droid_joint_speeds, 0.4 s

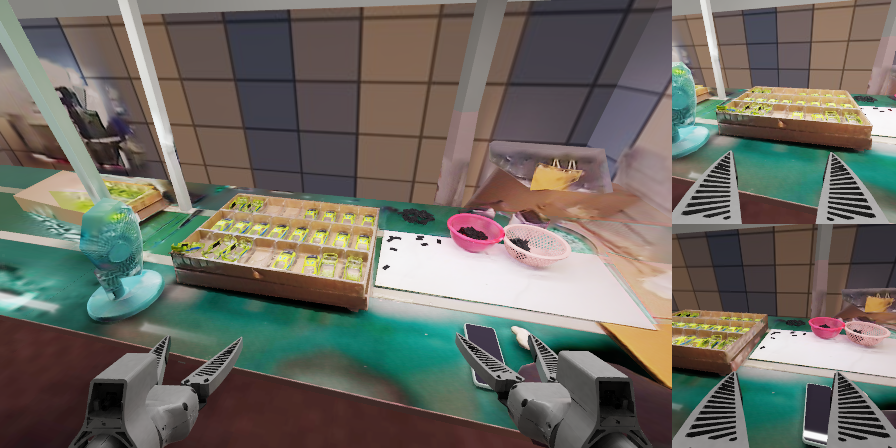R joints -129 4 7 -163 5 -16 5, 342 -261 226, 93 -1 -36, -2 -100 -1, 119. L joints 129 -3 -9 -163 -4 17 -5, 341 266 223, 93 1 -38, -1 -100 -4, 119. Base. Camera 49 24 670, 84 0 -55, 0 -100 -1

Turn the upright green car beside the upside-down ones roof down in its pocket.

[0.00, 0.00, 0.00, 0.00, 0.00, 0.00, 0.00, 0.01, 0.00, 0.00, 0.00, 0.00, 0.00, 0.00, 0.00, 0.01, 0.049, -0.013, 0.064]
